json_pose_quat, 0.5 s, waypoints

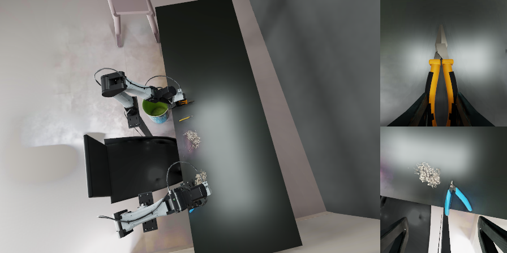R 278 -262 247, 33 7 -94, 17 -99 -2, 77. L 310 303 32, 63 -1 -77, -2 -100 -1, 32. Camera 249 -253 1360, 7 28 -96, 98 -21 1
{"right": {"position": [0.278, -0.262, 0.247], "rotation": [0.024, -0.982, -0.081, -0.171], "gripper": 0.077}, "left": {"position": [0.310, 0.303, 0.032], "rotation": [0.001, -0.942, 0.011, -0.336], "gripper": 0.032}}

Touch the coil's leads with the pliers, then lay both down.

{"right": {"position": [0.281, -0.201, 0.197], "rotation": [0.019, -0.986, -0.103, -0.126], "gripper": 0.061}, "left": {"position": [0.316, 0.261, 0.062], "rotation": [-0.063, -0.913, 0.149, -0.375], "gripper": 0.000}}
